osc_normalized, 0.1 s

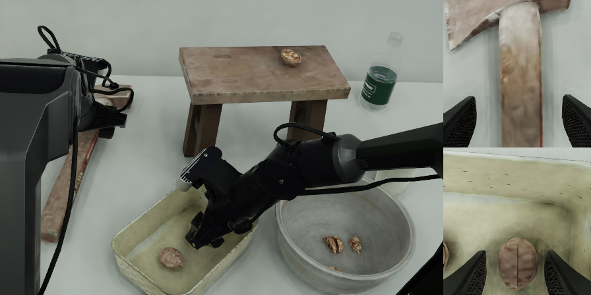R 318 88 27, 28 35 -89, 77 -64 -1, 45. L 530 272 42, 51 -11 -85, -21 -98 0, 68. Camera -234 214 718, 72 -17 -68, -12 -98 13

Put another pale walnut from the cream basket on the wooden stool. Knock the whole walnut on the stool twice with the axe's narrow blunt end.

[-0.002, 0.000, -0.005, 0.000, 0.000, 0.000, 0.09, 0.000, 0.000, -0.028, 0.000, 0.000, 0.000, -0.36]
